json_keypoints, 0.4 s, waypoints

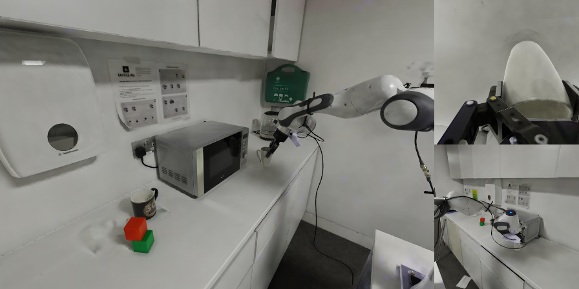R 712 -256 105, 42 15 -89, -35 94 -1, 69. Camera 301 697 549, 60 -72 -36, -77 -64 0
{"arm": {"points": [660.8, -273.9, 212.7, 727.2, -297.9, 106.0, 695.9, -214.6, 104.9]}}

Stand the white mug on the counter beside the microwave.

{"arm": {"points": [697.0, -334.4, 212.5, 755.6, -337.9, 105.0, 737.3, -292.1, 104.8]}}
